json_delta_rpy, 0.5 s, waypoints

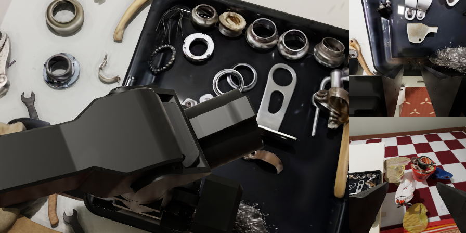R 354 -307 274, 78 1 -62, 2 -100 0, 85. L 258 86 39, 0 0 -100, 16 -99 0, 31. Camera 151 1 749, 28 14 -95, 44 -90 0

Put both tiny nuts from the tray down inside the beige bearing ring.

{"right": {"position": {"x": 0.1, "y": 0.0, "z": 0.3}, "rotation": {"roll": 0.0, "pitch": -0.1, "yaw": 0.0}}, "left": {"position": {"x": -1.8, "y": -2.6, "z": -13.7}, "rotation": {"roll": -0.1, "pitch": 0.1, "yaw": 0.2}}}
